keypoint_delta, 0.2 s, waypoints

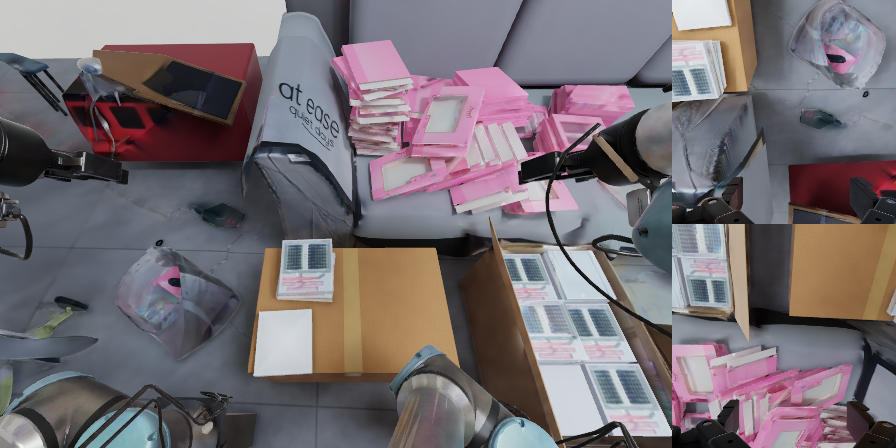R 341 366 318, -1 88 48, -100 1 -4, 87. L -386 354 314, 0 87 49, -100 -2 5, 87. Camera 778, -1 85 53, 100 1 0

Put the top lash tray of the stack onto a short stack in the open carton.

R489582578471505513483512448
